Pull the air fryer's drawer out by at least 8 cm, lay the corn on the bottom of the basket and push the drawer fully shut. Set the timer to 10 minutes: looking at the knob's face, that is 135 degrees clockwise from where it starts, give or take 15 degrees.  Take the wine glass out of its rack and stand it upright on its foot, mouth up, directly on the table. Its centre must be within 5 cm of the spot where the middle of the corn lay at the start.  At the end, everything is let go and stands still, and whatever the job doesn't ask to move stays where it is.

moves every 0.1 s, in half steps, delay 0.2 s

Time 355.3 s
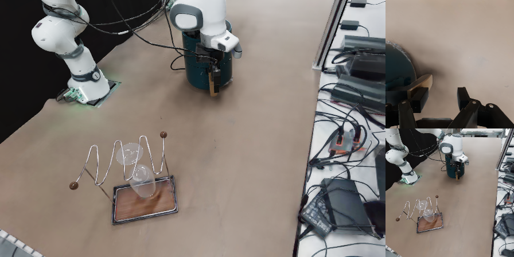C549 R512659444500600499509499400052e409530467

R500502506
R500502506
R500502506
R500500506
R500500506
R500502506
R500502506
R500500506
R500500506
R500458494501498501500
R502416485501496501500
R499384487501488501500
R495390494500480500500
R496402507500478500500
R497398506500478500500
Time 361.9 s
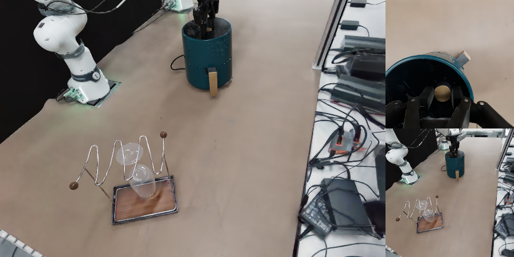C549 R508619480500600501434501425034e390520478

R501500499499604501490
R500500497500604500490
R499500499500560500490
R499500499499514499490
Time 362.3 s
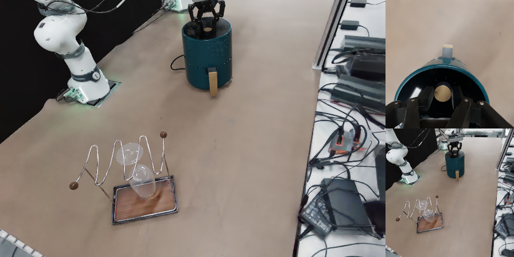C549 R508619481500600501400500493034e390520479

hold
hold
hold
hold
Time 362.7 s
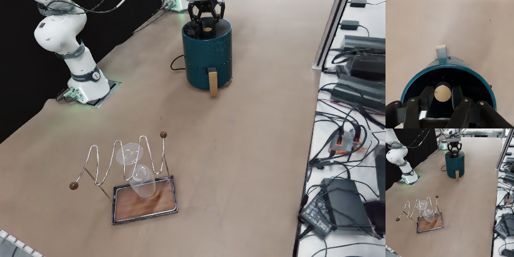C549 R508619481500600500400500509034e390520479

R499500499499500501514
R499500499499500501512
R499500499500500500512
R501498501501500501508
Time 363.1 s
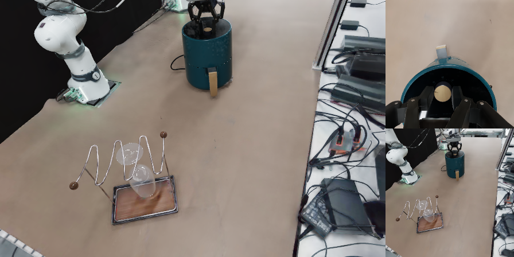C549 R508619480500600499400500509037e390520479

R497468497
R495438488
R482448463
R469482444
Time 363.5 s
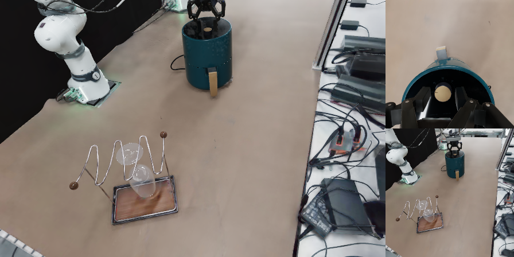C549 R508613479500600499400500509046e389519478

R474508448
R478498453
R475490455
R472494449
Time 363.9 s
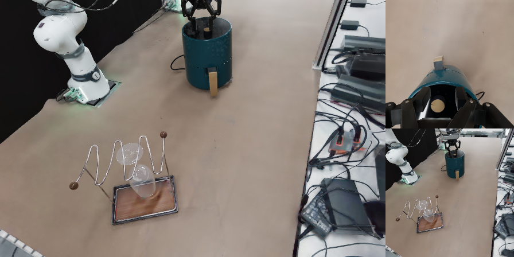C549 R502610468500600500400500509046e384518478

R487500474
R492498486
R491498481
R487498474
